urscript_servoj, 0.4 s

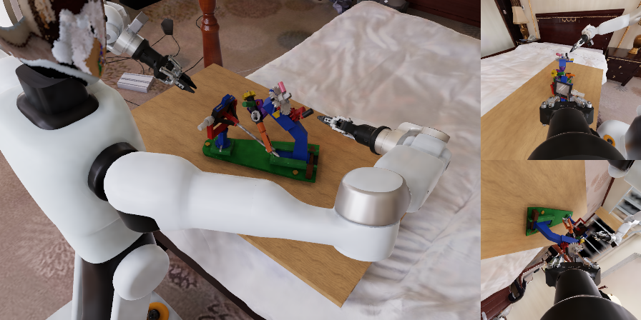R joints 38 31 -89 67 -79 24 71, 562 -201 341, 15 95 -27, -71 30 64, 29. L joints -36 2 63 -124 -72 35 32, 419 168 339, 42 -68 -61, -85 -53 0, 22. Camera -198 -616 1003, 52 49 -70, 69 -72 0
servoj([0.6560, 0.5459, -1.5601, 1.1694, -1.3734, 0.4162, 1.2321]) # right
rq_move(181) # right
servoj([-0.6253, 0.0289, 1.0995, -2.1604, -1.2491, 0.6100, 0.5523]) # left
rq_move(199) # left

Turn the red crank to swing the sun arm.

servoj([0.6594, 0.5408, -1.5629, 1.1613, -1.3799, 0.4199, 1.2445]) # right
servoj([-0.6296, 0.0389, 1.0947, -2.1618, -1.2469, 0.6147, 0.5639]) # left
rq_move(200) # left
